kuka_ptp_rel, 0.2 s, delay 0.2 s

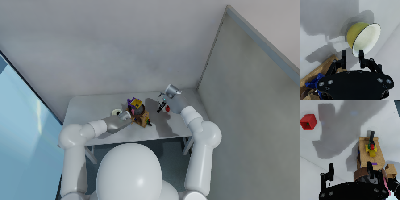R joints 108 18 -122 -43 -119 -45 -60, 623 -161 203, 21 22 -95, -85 53 -7, 68. L joints -100 11 128 -65 81 -53 -20, 630 157 78, 54 25 -81, 61 55 57, 23. Camera -57 -51 1142, 63 -3 -78, -3 -100 1

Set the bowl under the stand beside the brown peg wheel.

R: GRIP(68.6)
L: PTP_REL {A1 1.02, A2 -0.63, A3 1.08, A4 2.08, A5 2.52, A6 1.44, A7 3.03}
